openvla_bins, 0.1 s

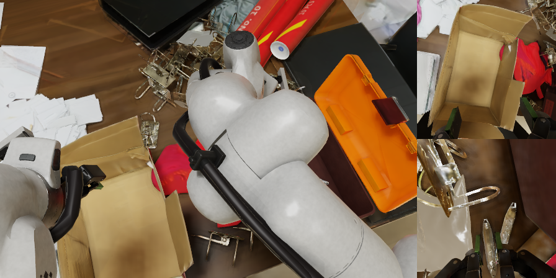R 126 -84 1184, 16 43 89, 19 87 -45, 22. L -236 113 695, 4 16 99, 74 -67 8, 88. Camera 1049, 0 -46 -89

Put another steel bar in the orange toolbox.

128 130 131 128 128 128 67 128 128 128 128 128 128 254
